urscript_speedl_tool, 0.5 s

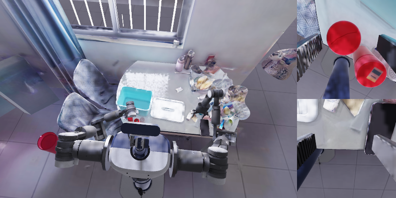R 437 1272 604, -2 100 -5, 100 2 -9, 75. L -128 1321 622, -6 99 16, 92 0 39, 74. Camera 1428, 2 85 52, 100 -2 0

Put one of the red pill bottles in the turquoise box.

speedl(in_tool([0.000, 0.000, 0.000, 0.00, 0.00, 0.00]), a=5) # right
rq_move(0) # right
speedl(in_tool([-0.002, -0.001, 0.033, 0.00, 0.08, 0.01]), a=5) # left
rq_move(24) # left
